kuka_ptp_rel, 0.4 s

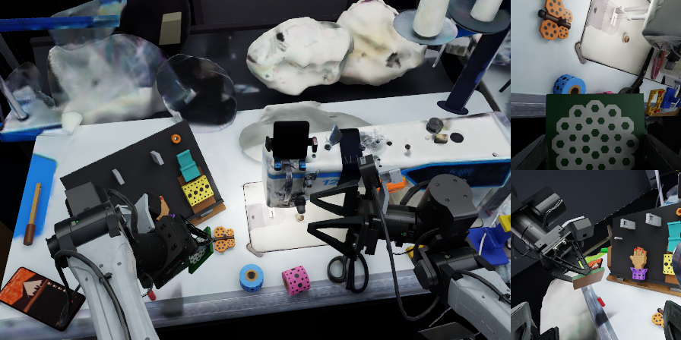R joints 6 50 21 27 -67 26, 216 -31 247, 29 96 -2, 84 -26 -47, 87. L joints 22 66 56 -75 42 -3, 211 173 177, 31 -60 -74, 27 -69 67, 59. Camera -95 109 820, 58 -7 -81, -13 -99 0

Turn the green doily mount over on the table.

R: PTP_REL {A1 -0.14, A2 1.24, A3 0.40, A4 2.50, A5 -0.15, A6 1.60}
R: GRIP(87.5)
L: PTP_REL {A1 -7.30, A2 -1.58, A3 -0.79, A4 4.95, A5 7.83, A6 -14.37}
L: GRIP(46.0)
